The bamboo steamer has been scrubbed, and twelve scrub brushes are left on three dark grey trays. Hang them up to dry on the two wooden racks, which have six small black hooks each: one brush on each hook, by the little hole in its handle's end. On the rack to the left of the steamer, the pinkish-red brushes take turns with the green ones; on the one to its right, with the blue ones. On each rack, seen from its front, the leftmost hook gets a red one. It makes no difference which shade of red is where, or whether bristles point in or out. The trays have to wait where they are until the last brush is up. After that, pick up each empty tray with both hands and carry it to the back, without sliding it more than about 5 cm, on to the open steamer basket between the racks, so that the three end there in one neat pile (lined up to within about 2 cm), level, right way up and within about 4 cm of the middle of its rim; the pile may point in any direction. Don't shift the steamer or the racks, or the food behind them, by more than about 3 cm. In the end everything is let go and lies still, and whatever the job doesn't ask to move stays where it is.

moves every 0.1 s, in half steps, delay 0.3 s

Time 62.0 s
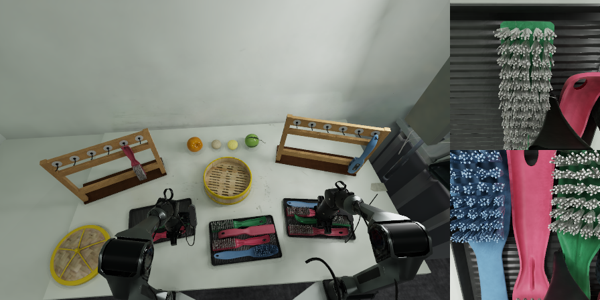C552 R593727334504600500493501400029 L447727325493600498518499402034

hold
L500500500500500500477
L500500500500500500477
L500500500500500500484
L500500500500500500484
L500500500500500500484
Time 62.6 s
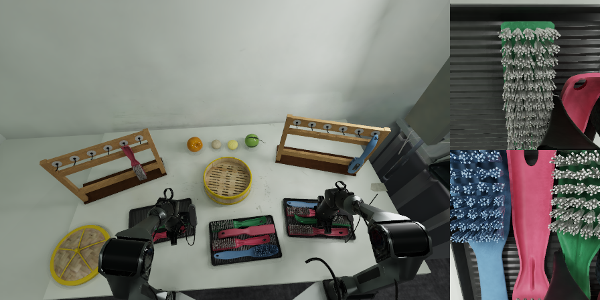C552 R593727334504600500493501400029 L447727325493600498518499402028

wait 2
L500492500
L500482500
L501462498
L500446497
L490424500516496500490
L480410502530492498490
L463404509537484498490
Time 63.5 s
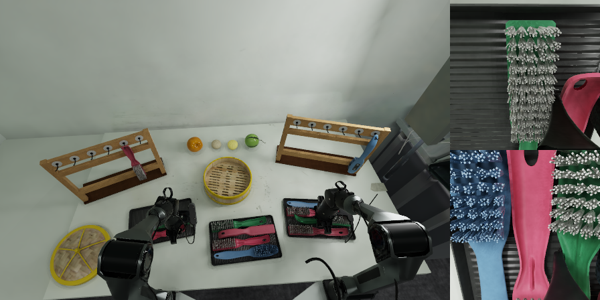C552 R593727334504600500493501400029 L447723326492600498518500402028

L450410509537478498490
L444424510538478504490
L446432514539480508490
L445438515540480511490
L441442520540478514490
